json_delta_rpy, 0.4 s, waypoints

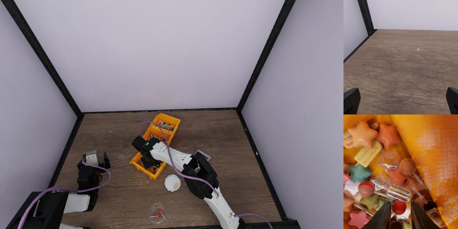R 342 39 26, 19 1 -98, 43 -90 8, 20. L 361 331 97, 95 21 -23, 20 -98 -5, 87. Camera -55 -30 873, 66 -5 -75, -5 -100 1

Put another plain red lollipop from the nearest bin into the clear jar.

{"right": {"position": {"x": -4.0, "y": 0.2, "z": -14.0}, "rotation": {"roll": -0.9, "pitch": 1.5, "yaw": 0.1}, "grip": 0.18}, "left": {"position": {"x": 0.1, "y": 0.5, "z": 0.3}, "rotation": {"roll": 0.2, "pitch": 0.0, "yaw": 0.1}}}
